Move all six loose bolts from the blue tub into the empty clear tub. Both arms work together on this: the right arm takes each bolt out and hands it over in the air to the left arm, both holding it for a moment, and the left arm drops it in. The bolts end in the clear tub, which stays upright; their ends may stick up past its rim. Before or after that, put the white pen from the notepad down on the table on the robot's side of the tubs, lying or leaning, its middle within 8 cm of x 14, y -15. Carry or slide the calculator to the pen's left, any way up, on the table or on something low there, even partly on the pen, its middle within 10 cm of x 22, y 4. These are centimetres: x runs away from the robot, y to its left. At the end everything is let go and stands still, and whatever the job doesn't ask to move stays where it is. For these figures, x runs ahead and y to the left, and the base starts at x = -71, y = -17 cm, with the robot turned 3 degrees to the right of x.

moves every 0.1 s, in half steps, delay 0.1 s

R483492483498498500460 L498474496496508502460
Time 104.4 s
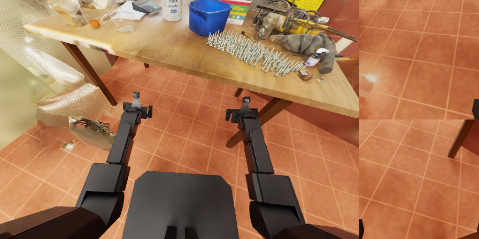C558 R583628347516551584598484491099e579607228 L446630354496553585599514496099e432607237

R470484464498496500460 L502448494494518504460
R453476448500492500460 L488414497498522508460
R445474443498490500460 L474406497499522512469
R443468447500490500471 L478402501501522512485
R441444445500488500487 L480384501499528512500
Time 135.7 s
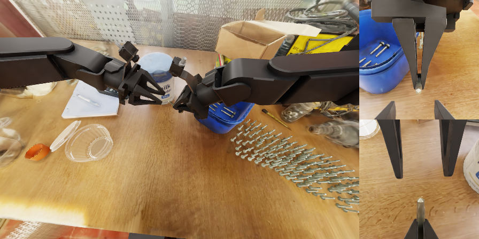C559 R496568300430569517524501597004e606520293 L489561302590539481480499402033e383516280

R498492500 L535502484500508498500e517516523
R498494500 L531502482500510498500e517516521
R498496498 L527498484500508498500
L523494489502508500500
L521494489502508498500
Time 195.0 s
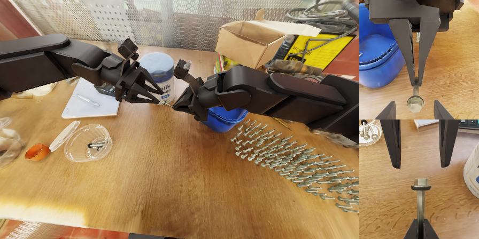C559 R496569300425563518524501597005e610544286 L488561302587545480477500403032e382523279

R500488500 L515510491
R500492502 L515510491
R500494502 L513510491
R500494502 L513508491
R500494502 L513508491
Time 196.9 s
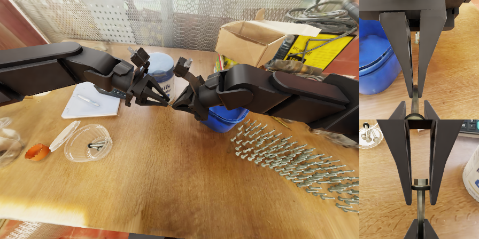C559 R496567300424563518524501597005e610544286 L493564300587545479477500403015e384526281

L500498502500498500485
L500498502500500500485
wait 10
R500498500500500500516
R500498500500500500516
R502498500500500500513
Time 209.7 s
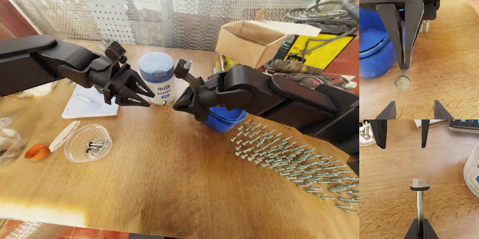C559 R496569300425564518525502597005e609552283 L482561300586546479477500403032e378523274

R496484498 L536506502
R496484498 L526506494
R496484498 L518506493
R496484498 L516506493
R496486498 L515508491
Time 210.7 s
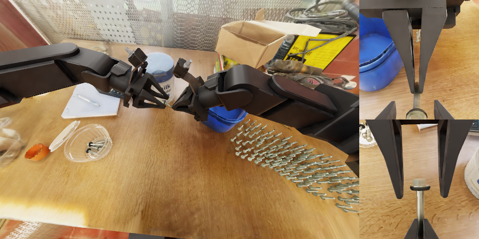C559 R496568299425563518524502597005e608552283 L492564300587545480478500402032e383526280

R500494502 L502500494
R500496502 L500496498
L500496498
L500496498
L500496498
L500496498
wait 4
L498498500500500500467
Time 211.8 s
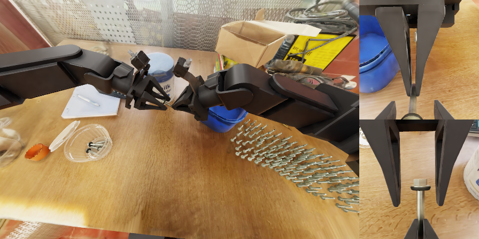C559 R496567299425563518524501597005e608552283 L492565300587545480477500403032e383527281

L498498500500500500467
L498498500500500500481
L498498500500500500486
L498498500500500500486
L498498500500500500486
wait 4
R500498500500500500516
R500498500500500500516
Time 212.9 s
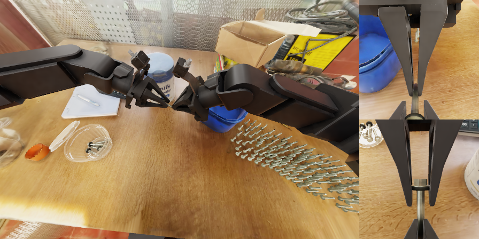C559 R496567299424563518524501597006e608552283 L492565300587545480478500403015e383527281

R500498500500500500513
hold
hold
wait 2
R522494507500506498500 L478488505
R545490513498512496500 L457478511
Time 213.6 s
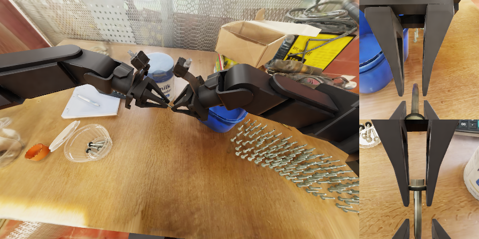C559 R496567299425563518524501597019e609551283 L492565299587545479476500403015e383526280

R569484522498518494500 L434480508502494504490
R582484531498524494500 L416492501502490508490
R569484522498520494500 L421498493502492508490
R563482510498514494500 L427500485502492506490
R565480514498516496500 L425502481502492508490
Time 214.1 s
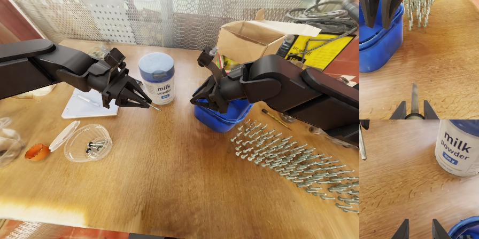C559 R511565305431567528539501592020e619547275 L478563298585548480478499403015e376522270

R571482520498520496500e541484455 L423504479502492508490
R569484516496518494500e539484453 L425506479503492510490
R567484512494518496500 L424506477501492508490
R567494512494518494500 L424508477502492508490
R569490514496518494500 L424508477501492510490
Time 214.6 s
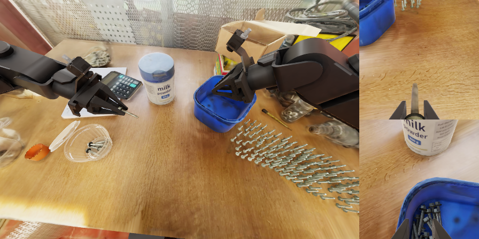C559 R528560311440571538554501584020e629541266 L462565292583554484481500402015e369517255

R567488514496518494500 L422506475501492510490
R567486520496520494500 L425506481502490508490
R555486517498516496500 L423508479501490508490
R543490515498512498500 L421508479501490510490
R539494514496512498500e511496477 L423506483501490510490
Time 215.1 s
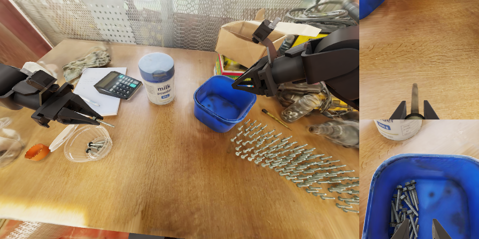C559 R542558314448574543564500577020e635536257 L446567286579560486483500401014e365512241

R527494512498508498500 L427504483501490508490
R512500505 L435504486501490508490
R508512499 L443504486501490508490
R508512499 L451502489502492506490
R508512499494502500500 L461500490500494504490
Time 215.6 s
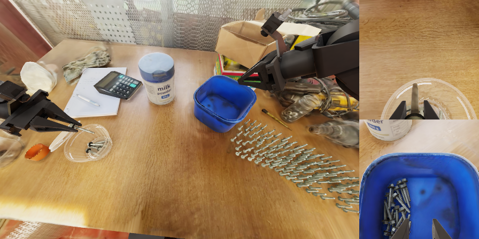C559 R545555315450574546567499575020e636535255 L432569282576564490487500401014e364508230

R508512499494502500500 L468500494500494504490
R506508500 L470500494500494504490
R502504498 L472498494500494504490
L470498494500494504490
L472496496500494504490
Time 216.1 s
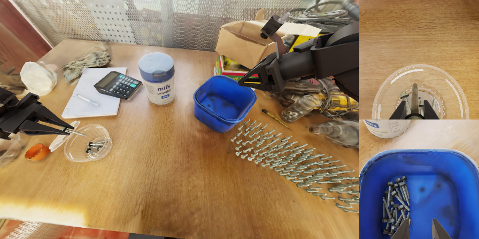C559 R546557315451575545567500574020e636535255 L427570280575565490487500401014e364507227

L472496498502494504490
L476496498502494504490
L482496497500494502490
L486496497
L488496499
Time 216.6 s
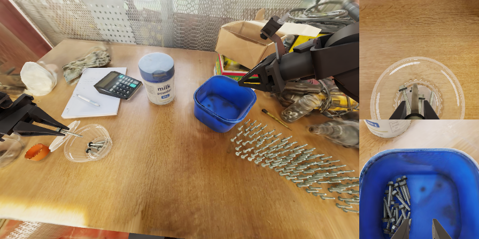C559 R546557315451575544567500574020e636535255 L425570280574566492488501401014e364506225

L488496499
L488496499
L490496499
L494496500
hold
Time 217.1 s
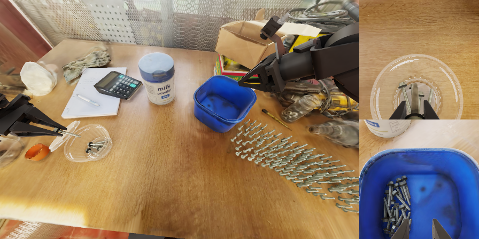C559 R546557315451575544567500574020e636535255 L423570280574567493490500401014e364506224

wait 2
L504516500
L510536499
L517552491
L527560486
L527554486496506498490
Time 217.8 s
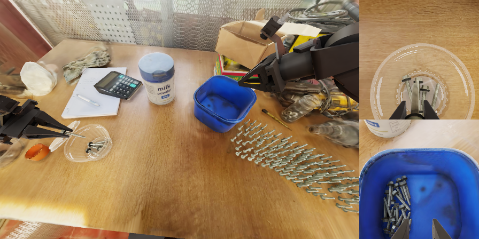C559 R546557315451575544567500574020e636535255 L422577281573568497494503400014e364506225

L525546490496508498490
L528526494496510496490
L528512496496510496490
L524506500498508496490
L524504500498508496490
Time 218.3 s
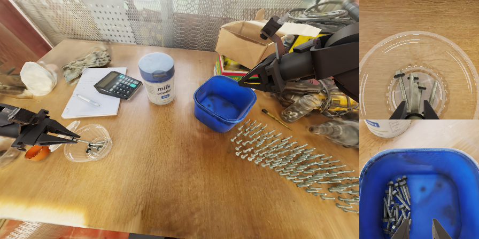C559 R546557315451575544567500574020e636535255 L423583279573568497494501400015e364506227

L524506500498508496520
L524504500498508496520
L518502499498506498517
L510500499
L506500500
L506498500
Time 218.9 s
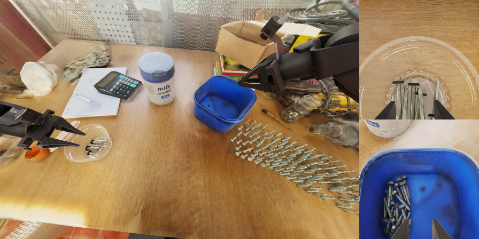C559 R546557315451575544567500574020e636535255 L425584280573568494492501400032e364507230

L504498500
L502474500508500499500
L500450500516500501500
L489432517528500506500
L468428530537498510500
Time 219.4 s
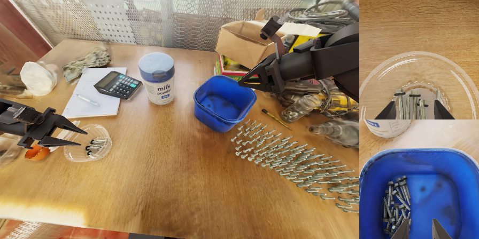C559 R546557315451575544567500574020e636535255 L428580280574567495488506401032e364507229

L453454549535498512500
L454476559531500512500
L457488555523498511500
L462488563522500507500
L465492572527504510500
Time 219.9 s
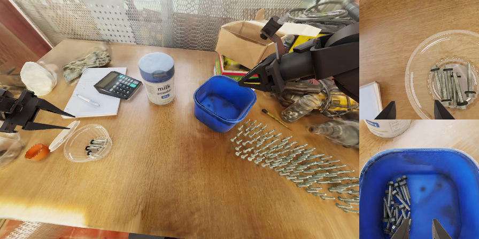C559 R546557315451575544567500574020e636535255 L419574291567573510482530406032e364507225

L472490568522504507500
L470492566519504509500
L462496573517504513500
L465494576517504513500
L467496576513502513500
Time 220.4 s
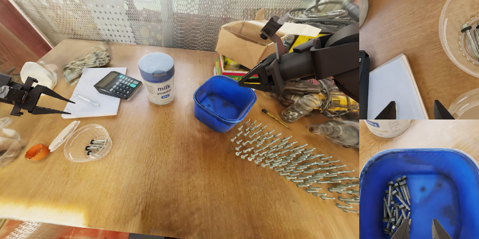C559 R546557315451575544567500574020e636535255 L413574305562577516473540413032e364509232

L463502574507502516500
L465502574505502514500
L468504572503502516500
L468504562499500516500
L475500554499500512500e511518547
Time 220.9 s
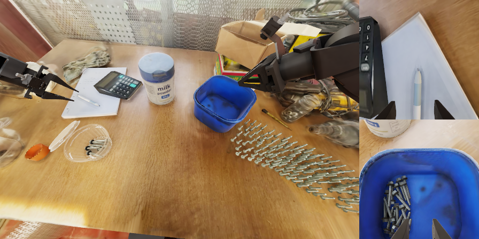C559 R546557315451575544567500574020e636535255 L406577321551584516462539416032e366512245

L479500543499500510500e510516537
L484502531
L482502525500498506500
L481500521499498508500
L487496523
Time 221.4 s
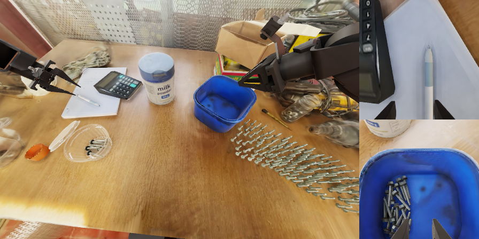C559 R546557315451575544567500574020e636535255 L402579328545588513458534416032e368515253

L489494523500500504500
L483498519500498506500
L485496521
L487496517500498504500
L489494513
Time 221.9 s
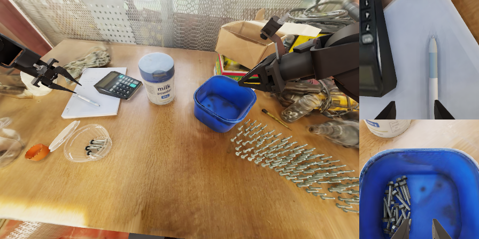C559 R546557315451575544567500574020e636535255 L401580332542590512457531415032e370516257

L493492510
L492492506
L492492504
L492492504
L494492504
L496496502
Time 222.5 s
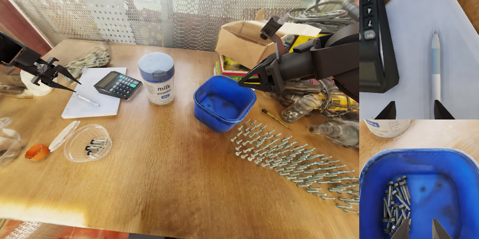C559 R546557315451575544567500574020e636535255 L400580333542590512457531415032e370515258

L498496502
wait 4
L500512496494502504500
L500526494487502509500
L503538492479502509500
L506542494477502509500
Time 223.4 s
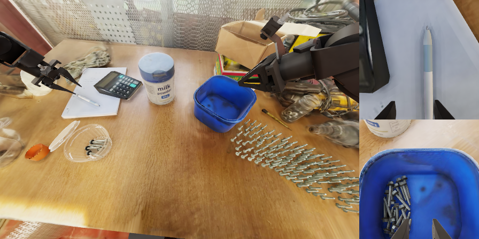C559 R546557315451575544567500574020e636535255 L399583332537593506455524414032e371516260

L502542498484500507500
L500538498492500504500
L496526494
L497528492
L502526496
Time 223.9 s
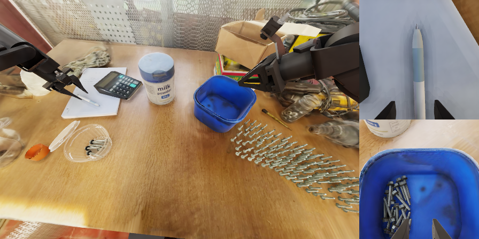C559 R546557315451575544567500574020e636535255 L399591331533594498454514412032e374517267

L504522496
L504518496
L502516498
L504518494
L506518496
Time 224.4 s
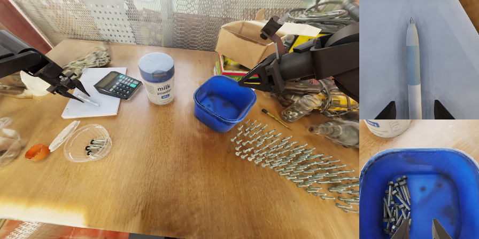C559 R546557315451575544567500574020e636535255 L399595331532595497454513412032e374519267

L506516498
L504514498
L504508496
L504508496
L504508496
L504508496
L504508496
